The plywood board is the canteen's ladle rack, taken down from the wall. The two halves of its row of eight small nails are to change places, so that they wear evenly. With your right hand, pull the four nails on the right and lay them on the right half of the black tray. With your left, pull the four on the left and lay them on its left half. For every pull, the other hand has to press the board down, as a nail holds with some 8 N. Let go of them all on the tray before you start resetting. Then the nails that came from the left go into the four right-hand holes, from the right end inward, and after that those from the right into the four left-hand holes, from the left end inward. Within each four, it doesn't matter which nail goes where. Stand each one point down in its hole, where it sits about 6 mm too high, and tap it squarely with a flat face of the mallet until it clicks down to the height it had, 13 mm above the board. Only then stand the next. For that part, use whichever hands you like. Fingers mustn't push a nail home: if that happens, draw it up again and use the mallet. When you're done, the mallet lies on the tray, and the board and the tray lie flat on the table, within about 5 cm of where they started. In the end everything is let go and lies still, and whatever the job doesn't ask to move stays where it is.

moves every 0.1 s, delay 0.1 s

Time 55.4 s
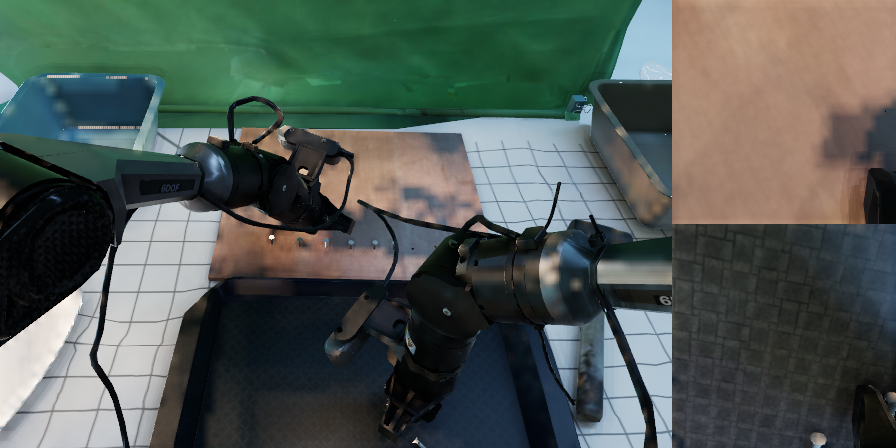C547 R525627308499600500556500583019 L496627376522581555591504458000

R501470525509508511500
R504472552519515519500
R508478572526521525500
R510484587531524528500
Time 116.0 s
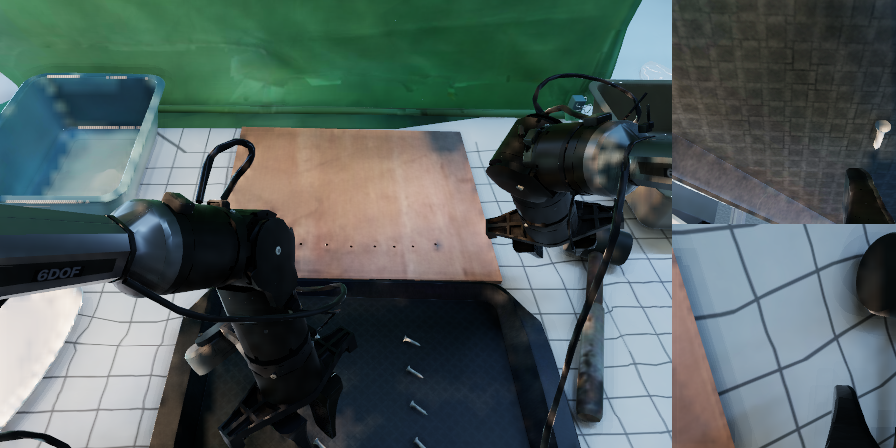C547 R574614352549583525587456477037 L496623297520593469572507569018

R514500487499505489500 L502496502
R508500492499502494500 L501497502
R505501493498501495500 L501497502
R505501493498501495500 L500497502
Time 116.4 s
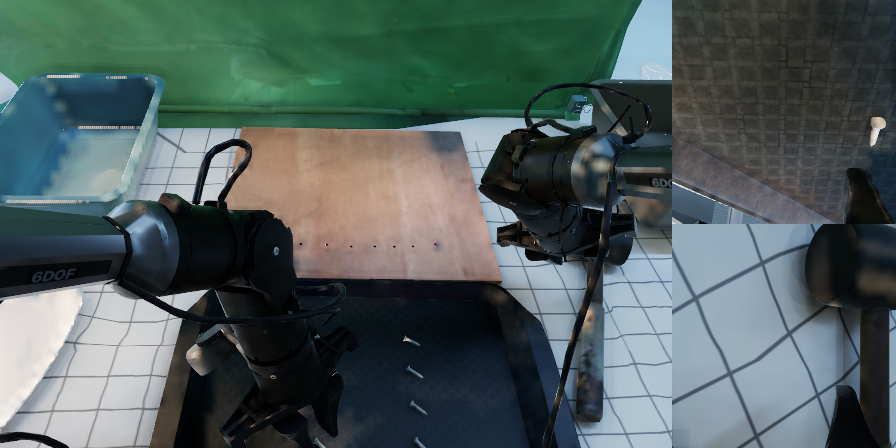C547 R578614349561577521579446470037 L496623297522593470572505569019

R504501493498501495500 L500498501
R504501494498501496500
R503501496
R502500498
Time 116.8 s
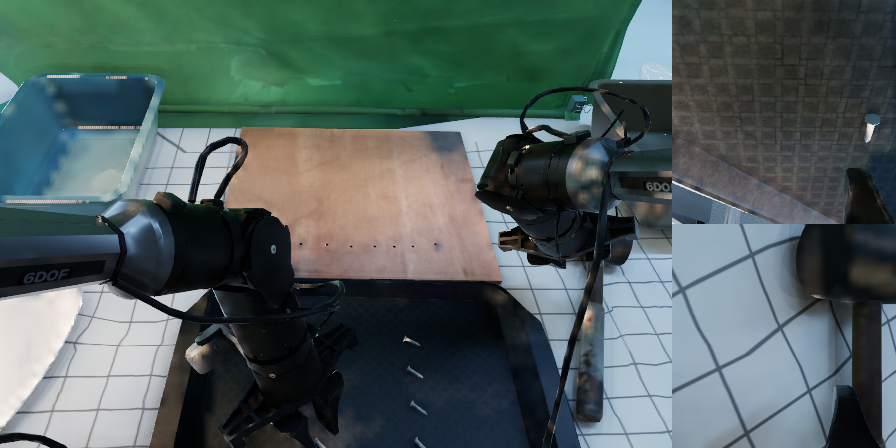C547 R579614347564575520576443470037 L496622297523593471572504569019

hold
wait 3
R503505501 L500504501499499500500
R507509502 L501508501499498500500
R514518504 L501516501499496500500
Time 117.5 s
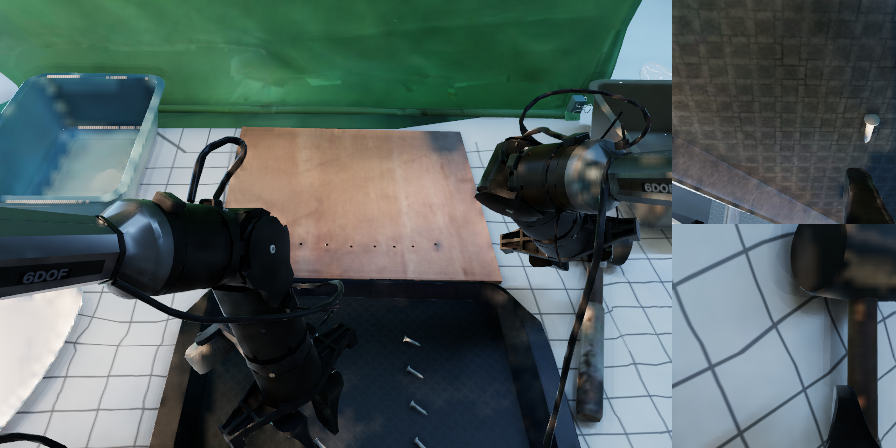C547 R579614347565574519576442470037 L496622297523593471572504570019

R519525508 L501523501499495501500
R521526509 L500525500499496501500
R520524509 L500523500499497501500
R514517507 L500517500
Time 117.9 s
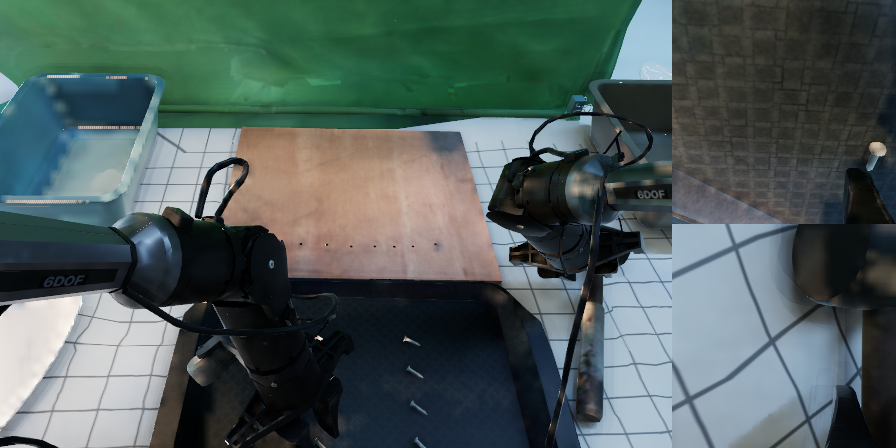C547 R585621348565573518575441471037 L497628298525593473568503573019

R510513506 L499513500
R505507505 L499509499
R502504504 L499507499
R501502503 L499506499
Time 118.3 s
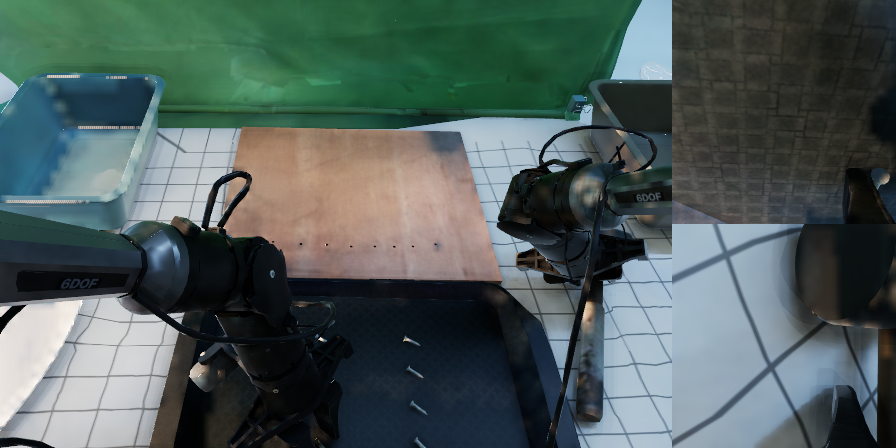C547 R588625349565574519575441471037 L497630298526593473567503574019

R501502503 L499505498
R501501503 L499505498
R501501502 L499505498
R500501502 L499504499
L499504499
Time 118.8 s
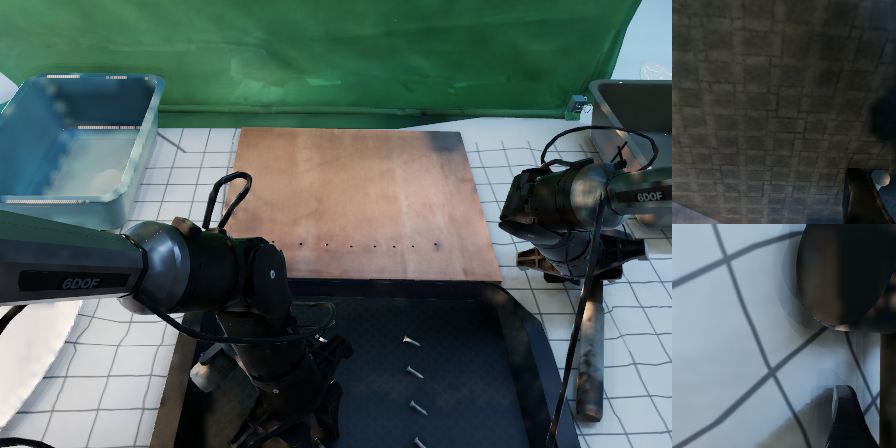C547 R588625349565574519576442471037 L497630298526593473567503574019

L499504499
L499504499
L499504499
L499504499
L499504498
L499503498
L499504498
R500500500500500500463 L499504498499501501481
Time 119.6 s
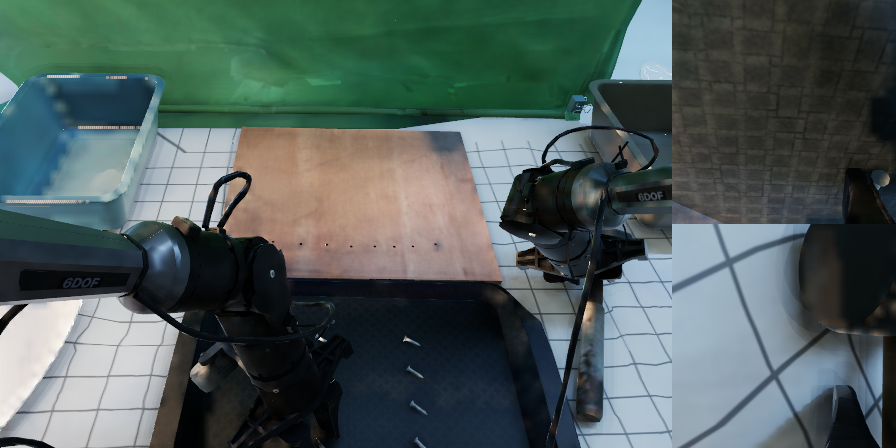C547 R588625350564574519576442471037 L497630298526593473567503574019

R500500500500500500463 L499504498499501501481
R500500500500500500477 L499504500500500501494
R498501501500500501482 L500503500501500501495
R498501501500500501482 L500503500500500501495
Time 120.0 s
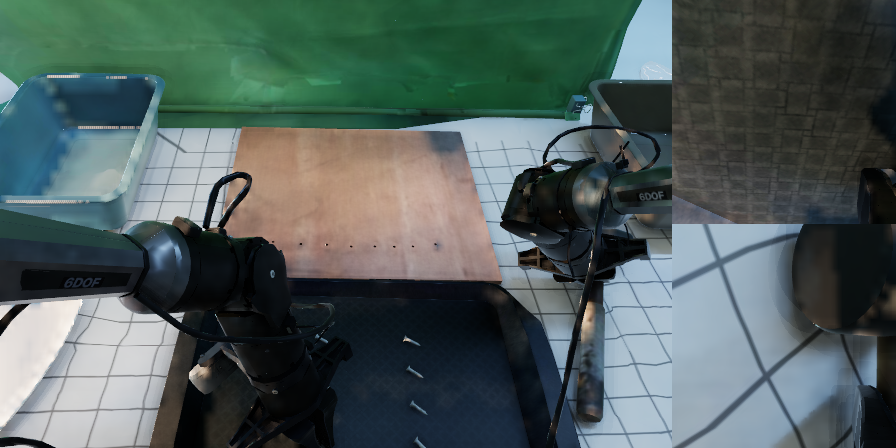C547 R589625349565574519575441470019 L497630297525593472567504574006

R498501501500500501482 L500503500500500501495
R498497501 L500499500
R498493501 L500495500
R498482501 L503486506505504499495
R498472501 L505477512511508498495
R499465500499501505490 L514473530525518494495
R501459499498503508490 L522470545537526490495
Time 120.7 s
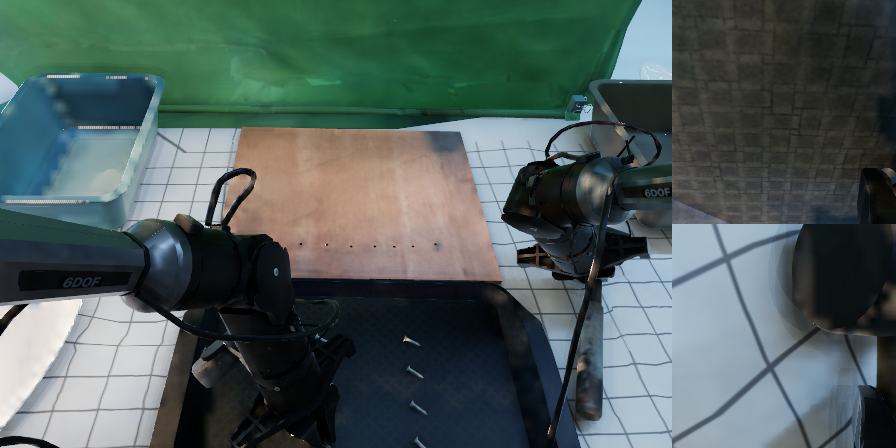C547 R588623349562576518577444471019 L497629299524594475570501571006

R503463496495506520490 L529472559547533490495
R504469492492508529490 L533472567551537491495
R503474490493507538490 L534471570552538494495
R500477490495505542490 L535470571552538497495
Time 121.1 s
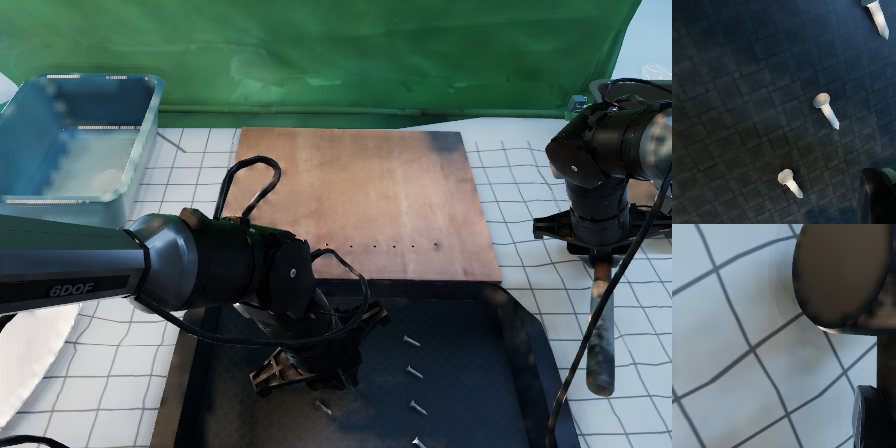C547 R588616349542590509587462468019 L505624316529595509588469536006

R498478491501502544490 L535472569552536500495
R495478494507501544490 L535473568552535503495
R494477496513501543490 L536472568551533505495
R493478497518503541490 L537470567551531506495
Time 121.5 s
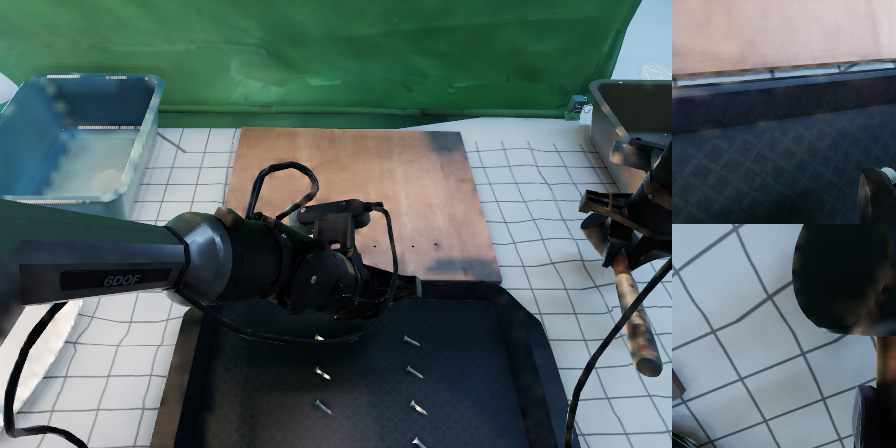C547 R591612345495600505593506463019 L515620338539581544592467480006

R493478498523505538490 L535475560546526505495
R494477500527508535490 L532480553541521505495
R495476501530512530490 L527491538527513502495
R497474502532515526490 L525500525517508500495
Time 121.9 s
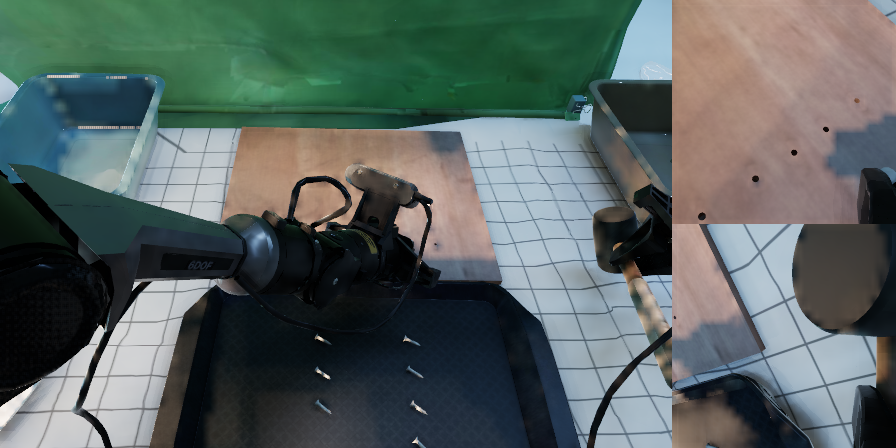C547 R591610342456586526576551461019 L525619356549561563582492443006

R498474502532517519490 L519501514509505498495
R499474503532518514490 L516498509506503498495
R499476504526514508490 L512490505505502498495
R500479504520511504490 L509484504504502497495
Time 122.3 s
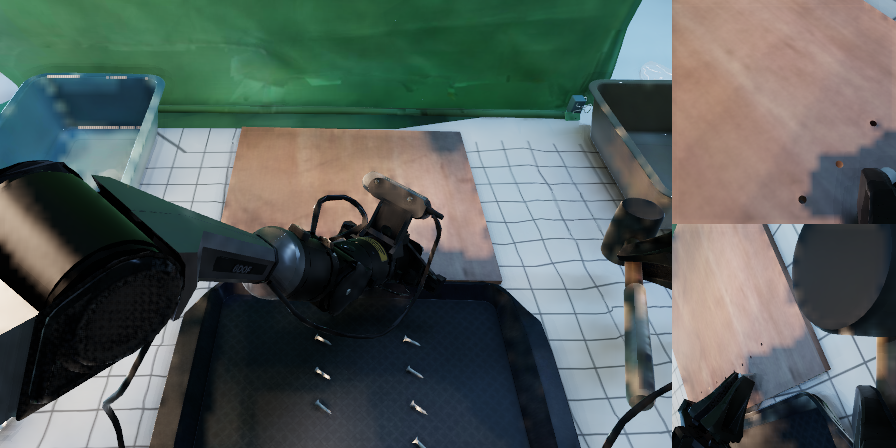C547 R590608339448563558555576466019 L530625360551557564579498439006

R500481505513505501490 L507481504504501497495
R499484504509502501490 L507481504504501496495
R498485504507500501490 L506481505504501497495
R497486503506499501490 L506481504503501497495
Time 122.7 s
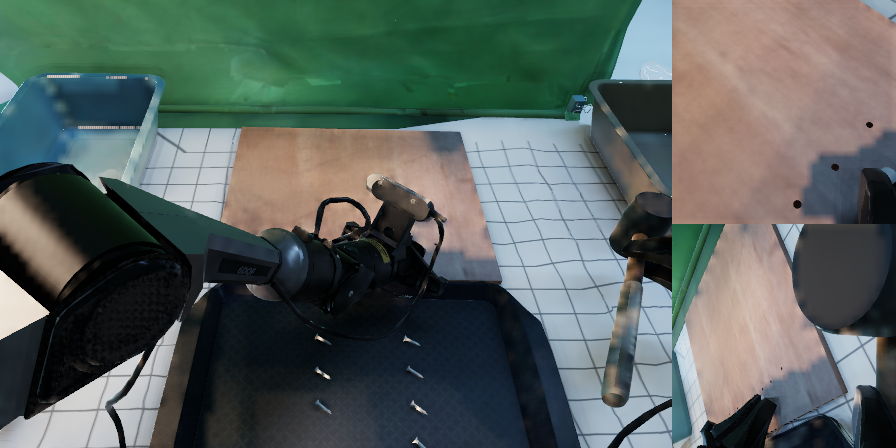C547 R591607339452556567551580469019 L530625360552556564579499438006

R496486503506499501490 L505484503503500497495
R497486503505499501490 L503487502
R496488502504499501490 L502490501
R496491501503499502490 L501493501
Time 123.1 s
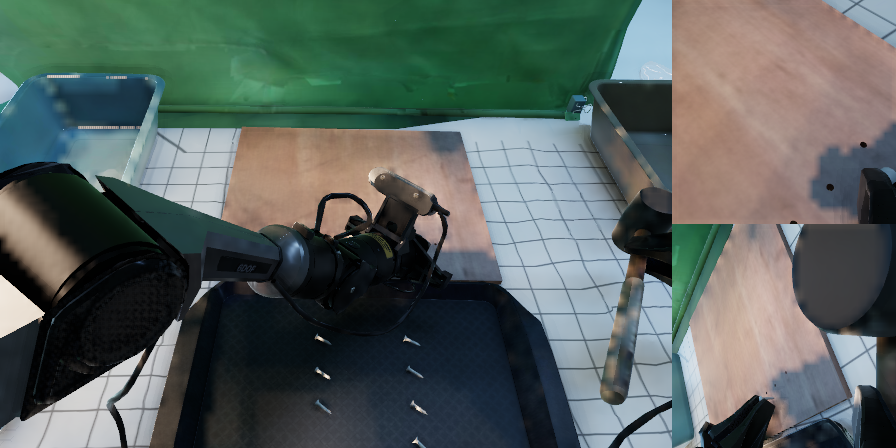C547 R591605340453555569552581471019 L532622361553554565578499438006

R497494501 L501496501
R498497501
hold
hold
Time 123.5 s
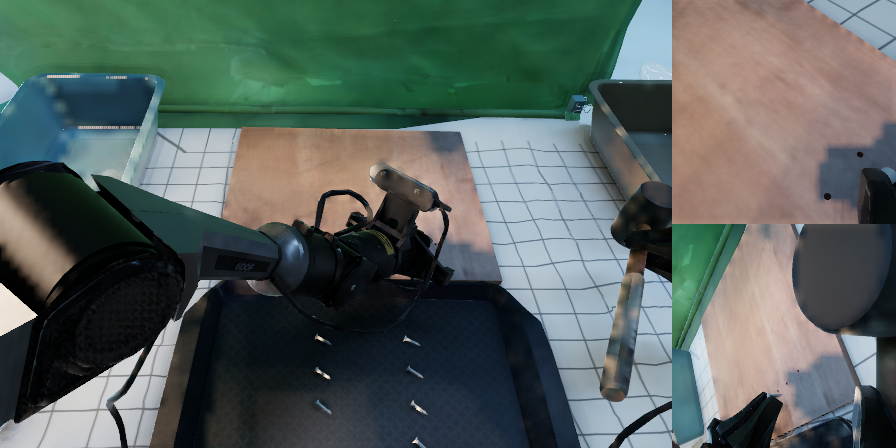C547 R590603340451553570550582473019 L532621361553553566578498438006

hold
L502501502500500500506
L505502504
L510506508
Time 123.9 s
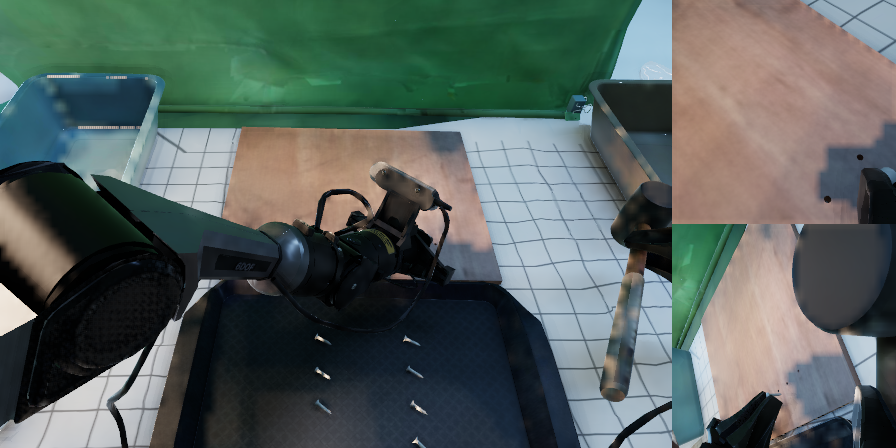C547 R590603340451553570550582473019 L532620361554552566578498438006

L513513510
L511521509498501502500
L508525506497501503500
L503525502496501504500
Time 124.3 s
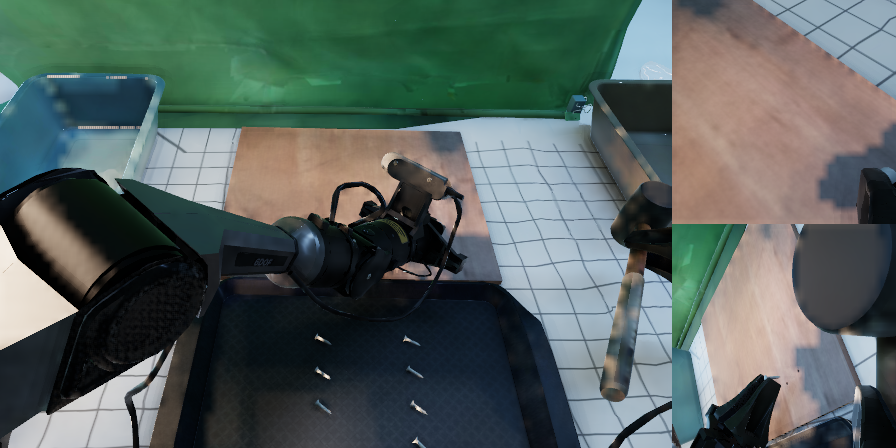C547 R590603340451553570550582473019 L537619365555549568578498438006

L501523500497501503500
L499520499497501503500
L499517498497500503500
L498514499498500503500
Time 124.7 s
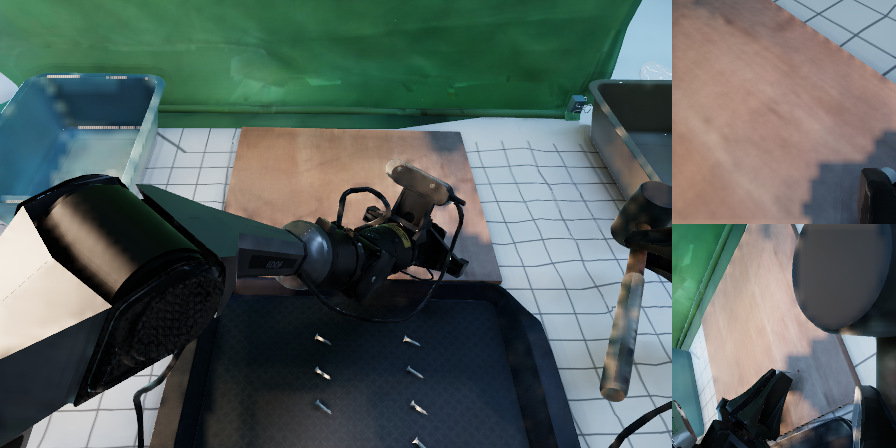C547 R590603340451553570550582473019 L538623366555551567578498438006

L498512499498501503500
L498513498498500502500
L498513498497500502500
L498511498498500502500
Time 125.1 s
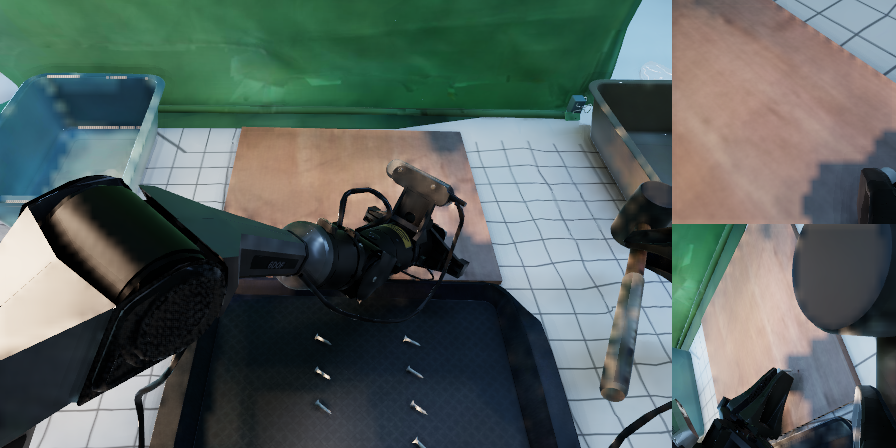C547 R590603340451553570550582473019 L538623366554551567578498438006

L498507498
L499503499
L499503499
L499503499
L499503499
L499503499
L499502499
L499502499
L499502499
L499502500
L499502500
L499502499
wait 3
L500501500499500501514
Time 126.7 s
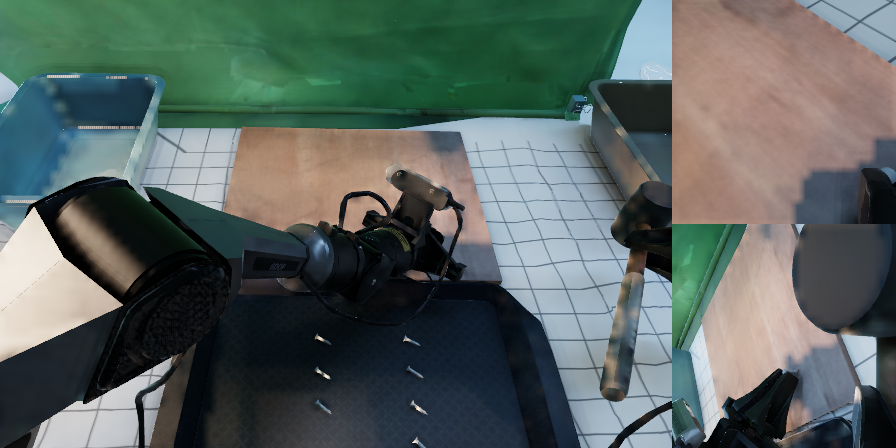C547 R590603340451553570550582473019 L538625366554552566578498438006

L500501499499500500510
hold
L502496501
L503493502
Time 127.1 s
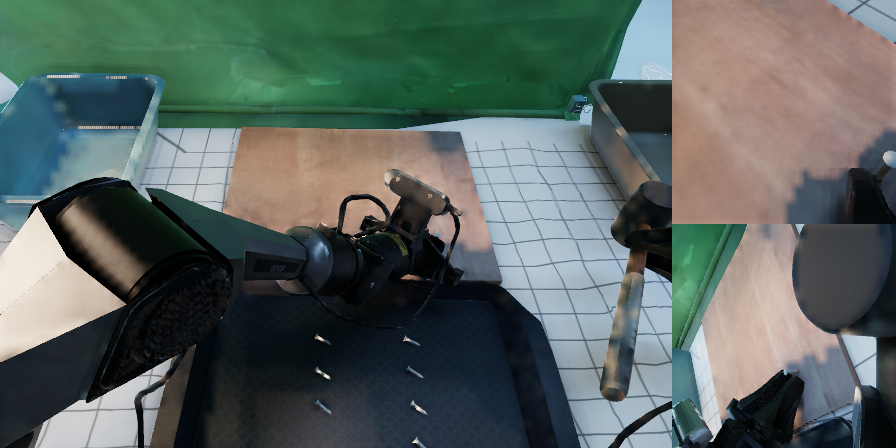C547 R590603340451553570550582473019 L537627365553554565578498438016

L503493502
L501490501
L499487499
L493478493
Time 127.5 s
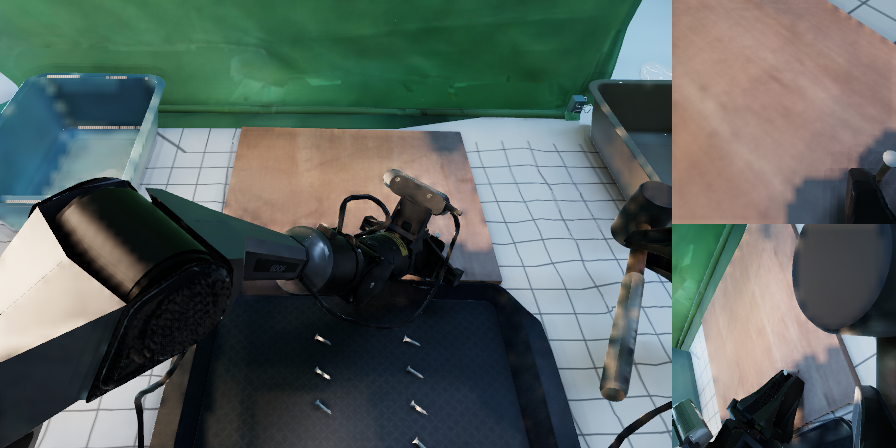C547 R590603340451553570550582473019 L537627365553554565578498438016

L488469487
L487469486
L488474487
L492484492
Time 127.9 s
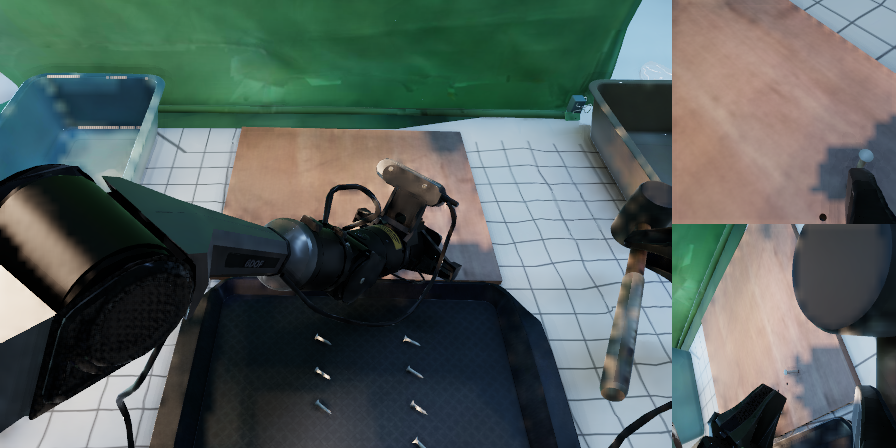C547 R590603340451553570550582473019 L534619362554553566578498438016

L496492495
L498495498
L499496499
L499495499
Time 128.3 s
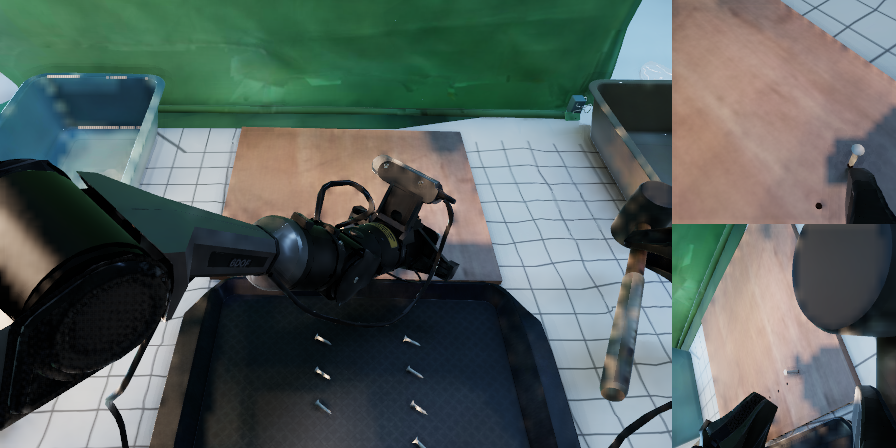C547 R590603340451553570550582473019 L532618361554553566578498438016

L499495499
L499496499
L500498500
hold
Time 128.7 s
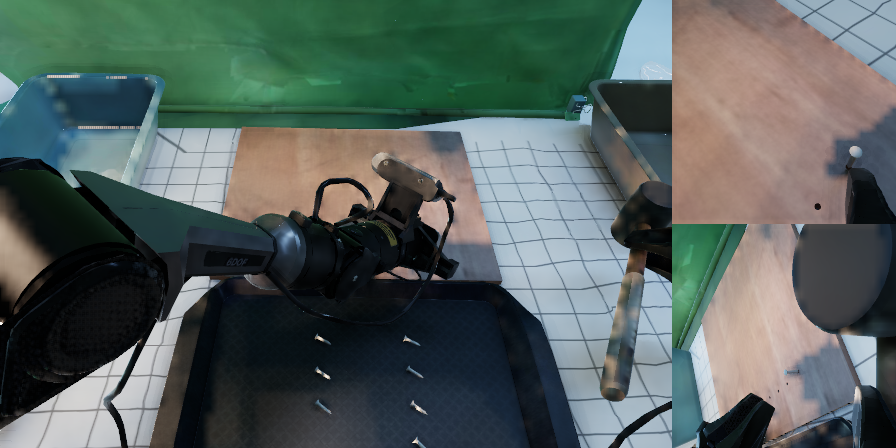C547 R590603340451553570550582473019 L532617360554553566578498438016

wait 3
R490499502500496500490 L495500493495497499500
R481499503500491500490 L491502487489494499500
R457498508499481501490 L480504471474486496500
R437499510498473502490 L471507459463479494500
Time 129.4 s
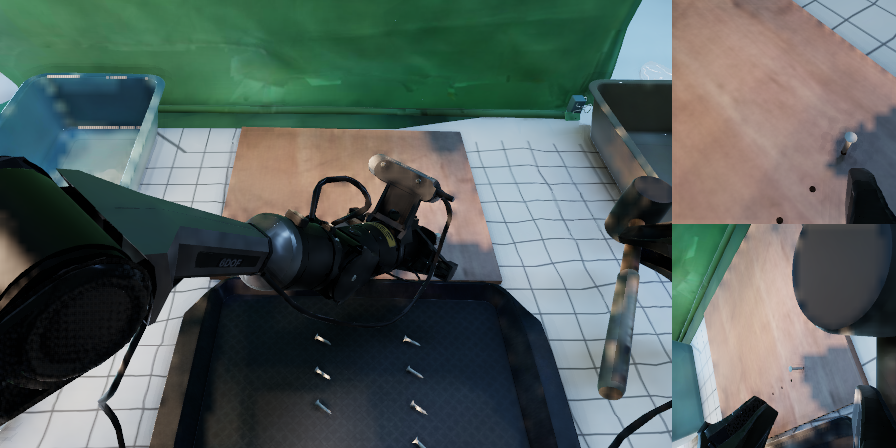C547 R587602342448552568552582477019 L530616358552557564580494441016

R420500511498467502490 L463509449454471493500
R413500510498464501490 L461510444451468493500
R415500510499465500490 L459511442449464495500
R419500510500467499490 L459511441449464497500
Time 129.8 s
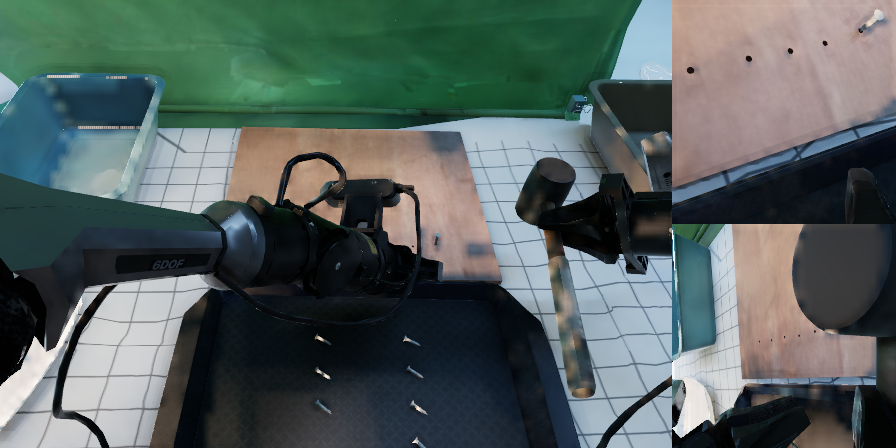C547 R563601347427551545556582497019 L519618342540580545591466478016

R438501507500476499490 L458511441448460499500
R456502504500483499490 L458510441447458501500
R478503501499491499490 L459509441447458504500
R492503501498496499490 L461508442448458507500
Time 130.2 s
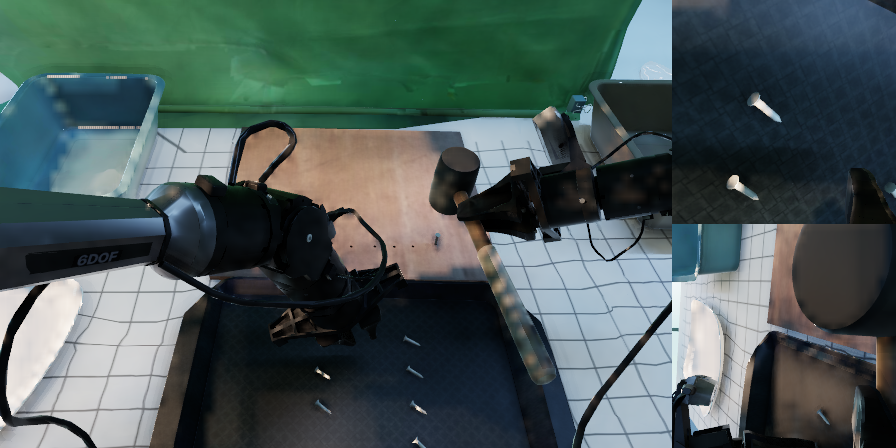C547 R543601351417551524555582515019 L506620323529595510588469537016

R499551500 L470506453457467507500
R500599501 L478504464467475506500
R501541499 L488502479480486504500
R503459496499502498490 L494503489489493502500
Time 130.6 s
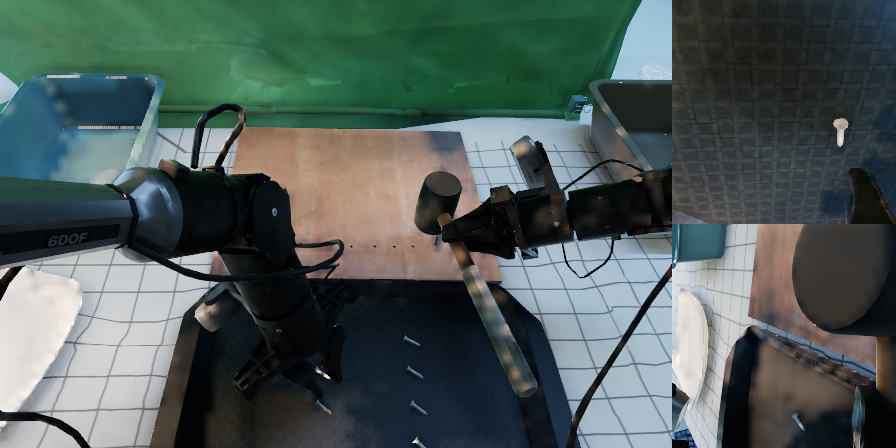C547 R541615352416550521554583516019 L497621309526594479568498573016

R512436494498506499490 L497503494494496501500
R520456493498508500490 L499504496496498501500
R543489489497516500490 L499504497497498501500
R565506485495525500490 L499504497497498501500
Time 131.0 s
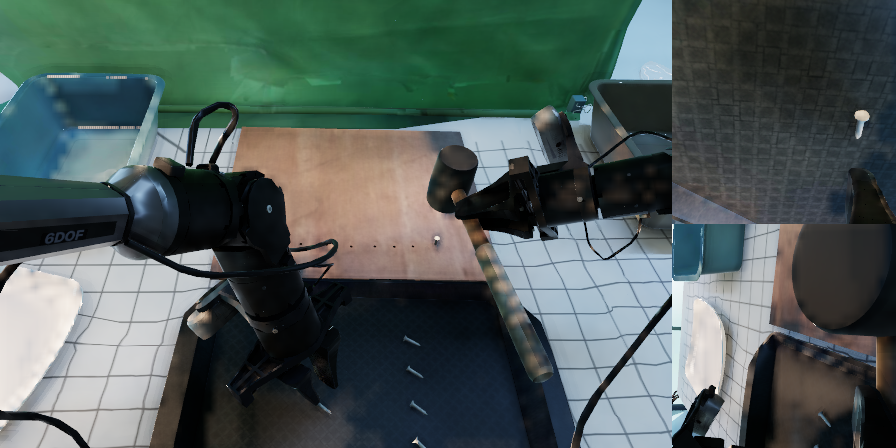C547 R545601351418551526555583513019 L496621308526594476566502575016

R581508483496532500490 L499504497497499500500
R587506486498536499490 L499503497
R586504487500537498490 L499502498
R583505486500536498490
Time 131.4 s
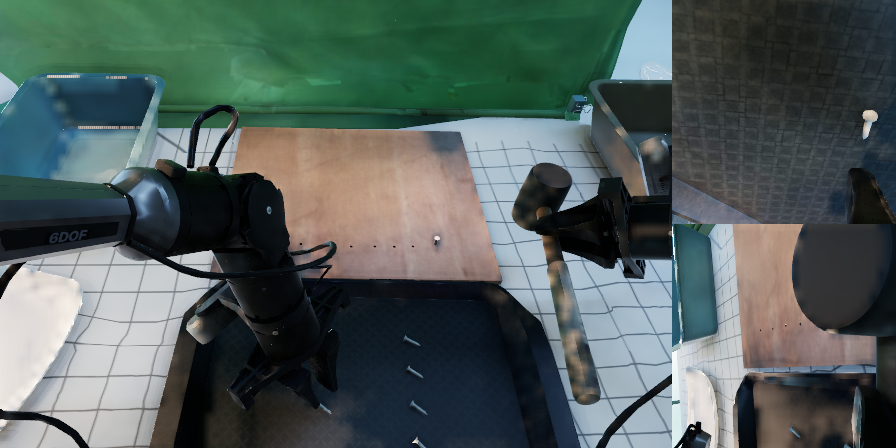C547 R569602345430552549555583491019 L496622307526593474564504577016

R565504488501528498490
R548504490500521498490
R525503493500511499490
R511503495499505500490
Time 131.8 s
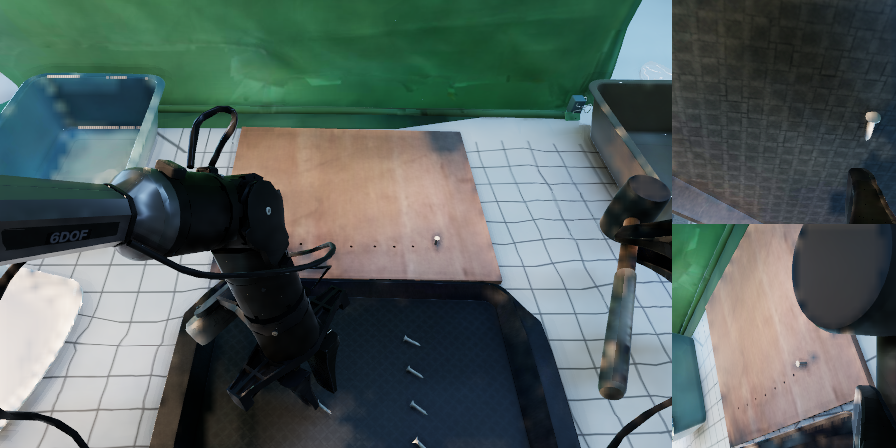C547 R588603341449552568551582476019 L496622307526593474564504577016

R504503496
R502502497
R501502497
R501502497
R501502497
R501502498
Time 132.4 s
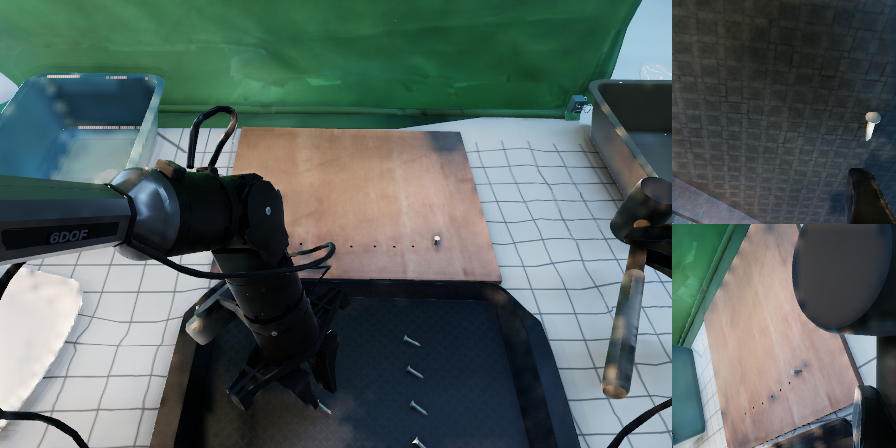C547 R590603341450552569551582474019 L496622307526593474564504576016

R500502498
hold
hold
hold
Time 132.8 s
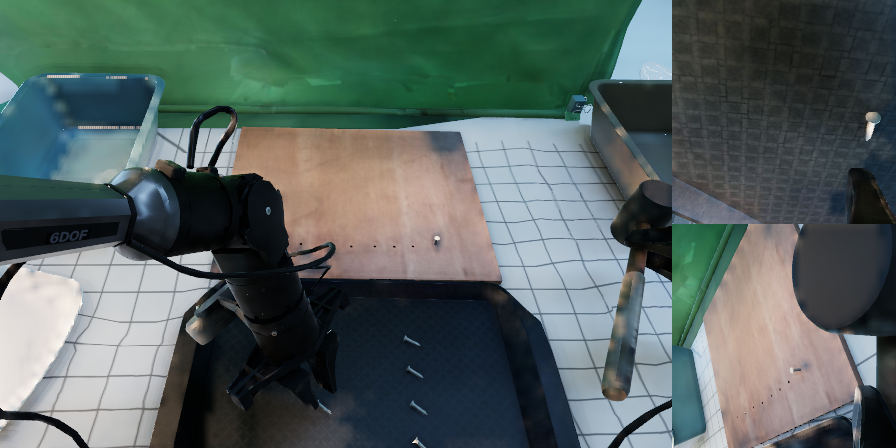C547 R590603340451552569550582474019 L496622307526593474564504576016

hold
L500504500500499500500
L500508500500498500500
L500515502500496500500
L502521504501494500500
L502521506502494500500
